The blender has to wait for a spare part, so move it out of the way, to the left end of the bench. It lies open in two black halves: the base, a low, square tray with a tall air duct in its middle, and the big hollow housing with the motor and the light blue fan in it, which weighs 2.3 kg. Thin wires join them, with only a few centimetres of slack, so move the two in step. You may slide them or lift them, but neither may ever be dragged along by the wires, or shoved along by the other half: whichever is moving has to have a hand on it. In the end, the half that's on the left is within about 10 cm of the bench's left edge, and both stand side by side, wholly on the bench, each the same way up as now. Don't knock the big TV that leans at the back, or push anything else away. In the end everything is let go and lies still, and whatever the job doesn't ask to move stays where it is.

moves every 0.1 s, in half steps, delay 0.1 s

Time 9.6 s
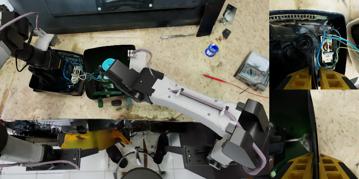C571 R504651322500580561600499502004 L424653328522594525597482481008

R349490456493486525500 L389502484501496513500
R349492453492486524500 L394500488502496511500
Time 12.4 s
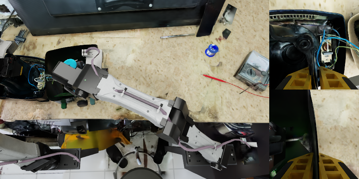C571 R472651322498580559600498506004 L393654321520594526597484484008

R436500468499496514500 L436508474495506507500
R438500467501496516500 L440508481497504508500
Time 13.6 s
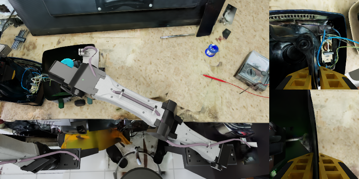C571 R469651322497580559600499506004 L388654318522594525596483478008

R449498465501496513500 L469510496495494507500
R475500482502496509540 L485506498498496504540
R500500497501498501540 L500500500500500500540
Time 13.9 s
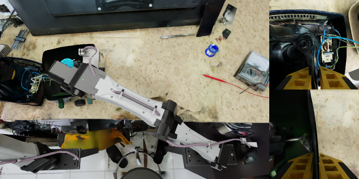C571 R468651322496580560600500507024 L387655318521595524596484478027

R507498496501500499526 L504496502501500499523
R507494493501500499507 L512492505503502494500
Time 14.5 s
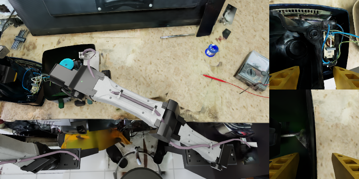C571 R472648318500582557599494509049 L384650315520595523597484481050

R501392432508504515500 L493398501527500494500
R509394430506504513500 L494392503530502494500
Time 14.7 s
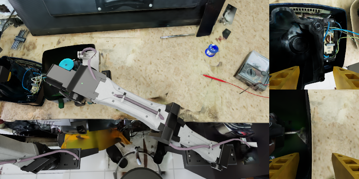C571 R472644314499582557599494510049 L383646314520595525597484481050

R514400450508508515500 L500406506527502494500
R516406467509510516500 L504420507526504496500
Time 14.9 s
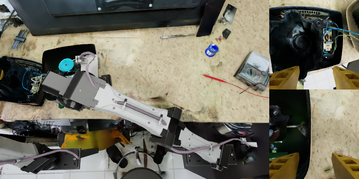C571 R474638308498582557599495511049 L381638314521593529597484481050

R509432481509510513500 L512446511520504495500
R502452487508508512500 L515462511517504495500
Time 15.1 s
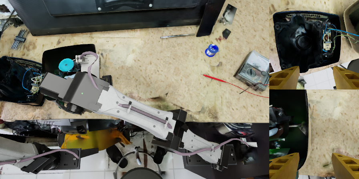C571 R475635308497582558599497510049 L381636314521593531597485481050

R496464490507506507500 L515470511514504495500
R496466490507506507500 L514472509513504496500
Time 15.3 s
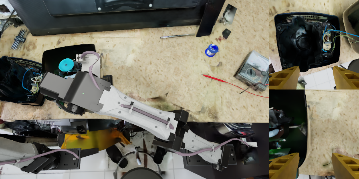C571 R475635308497581558599497510049 L381636314521593531597485480050

R498466491507506507500 L514472509513502496500
R496466490507506507500 L514474509513502496500
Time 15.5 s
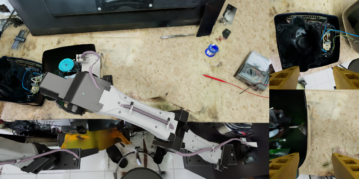C571 R475634307497581558600497509049 L381635314521592532597485480050

R498470491505504506500 L512476508512502495500
R499474496504504504500 L510480505509502498500
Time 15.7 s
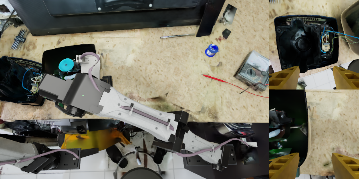C571 R475633306496580560600499509049 L382634315523591534596484479050

R500484500 L506488503
R500494503 L503496500
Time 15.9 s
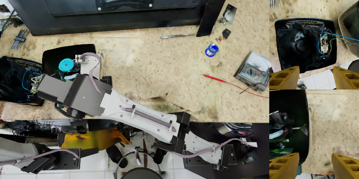C571 R475631306494579561600501508049 L383632315523590536596484478050

hold
hold
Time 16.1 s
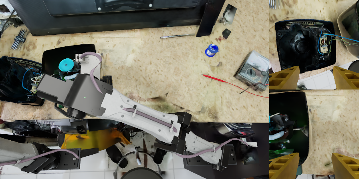C571 R475630306495579561600501508049 L383632315523590536596484478050

hold
hold
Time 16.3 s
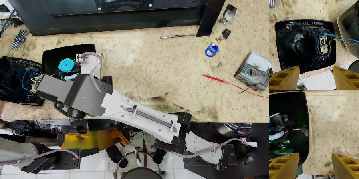C571 R475630306495579561600501508049 L383632315523590536596484478050

hold
hold
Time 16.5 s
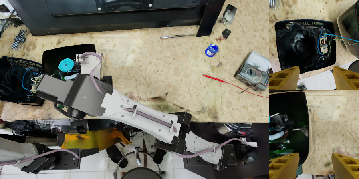C571 R475630306495579561600501508049 L383632315523590536596484478050

hold
hold
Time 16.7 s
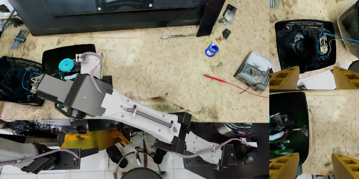C571 R475630306495579561600501508049 L383632315523590536596484478050

hold
hold
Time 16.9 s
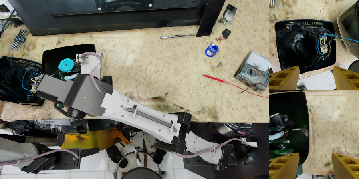C571 R475630306495579561600501508049 L383632315523590536596484478050

hold
hold
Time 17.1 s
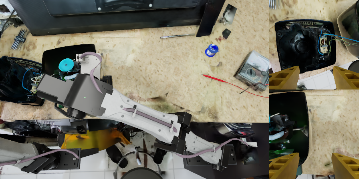C571 R475630306495579561600501508049 L383632315523590536596484478050

hold
hold
